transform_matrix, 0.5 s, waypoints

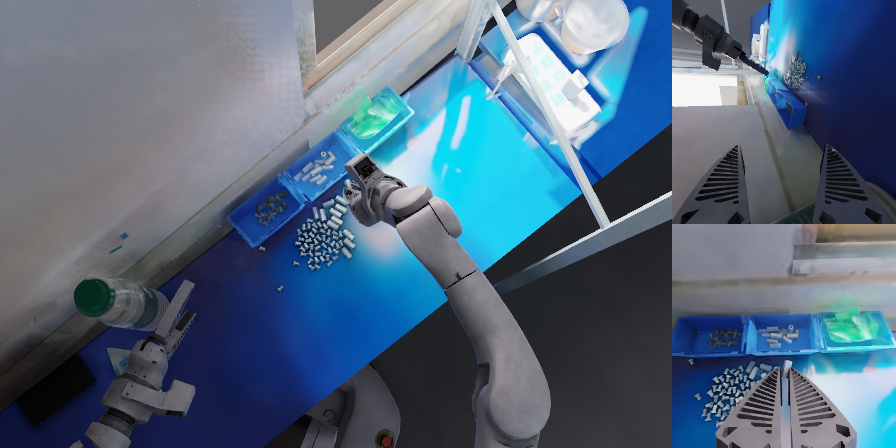R 617 52 98, 22 42 -88, 88 -48 0, 10. L 281 255 150, 93 0 -37, -37 2 -93, 119. Camera 271 -54 1393, 20 8 -98, 38 -93 0
right matrix: 0.425 0.877 0.224 0.617 0.771 -0.481 0.417 0.052 0.474 -0.004 -0.881 0.098; gripper: 0.010
left matrix: -0.009 -0.366 0.931 0.281 -1.000 0.022 -0.001 0.255 -0.020 -0.930 -0.366 0.150; gripper: 0.119

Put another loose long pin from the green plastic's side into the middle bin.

right matrix: 0.413 0.864 0.289 0.683 0.707 -0.504 0.496 0.109 0.574 -0.001 -0.819 0.064; gripper: 0.000
